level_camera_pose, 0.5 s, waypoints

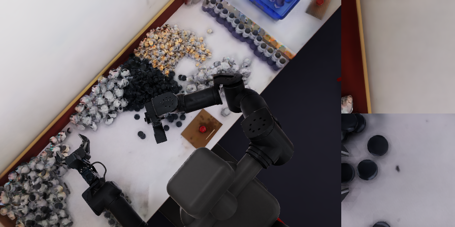R -76 1411 203, 0 100 1, -96 1 -29, 43. L -446 1265 89, -63 24 74, 77 3 64, 107. Camera 1433, 0 99 16, 100 0 0
R481853301500600501404501471043 L388816272437524574577503564107

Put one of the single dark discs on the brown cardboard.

R481855301500600501404500471042
